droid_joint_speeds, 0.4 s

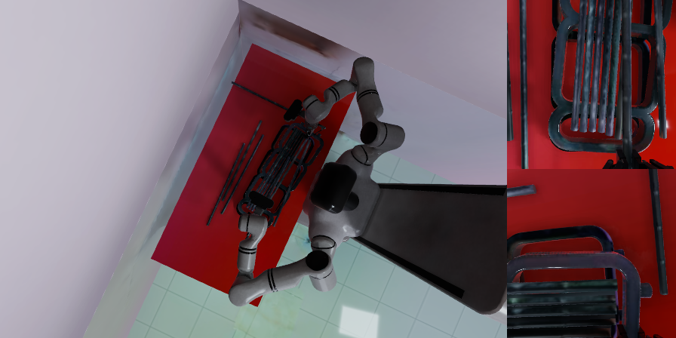R joints 27 75 -119 -119 -105 -100 248, 155 -244 68, -20 3 -98, -16 -99 0, 14. L joints -51 -70 123 114 94 99 -161, 218 213 128, -11 5 -99, -99 5 11, 11. Camera 302 68 1326, 2 -4 -100, -91 -42 0

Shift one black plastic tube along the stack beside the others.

[0.09, 0.04, -0.01, 0.14, 0.00, 0.00, -0.10, 1.00, -0.37, -0.34, 0.01, -0.46, 0.20, -0.02, 0.06, 1.00]
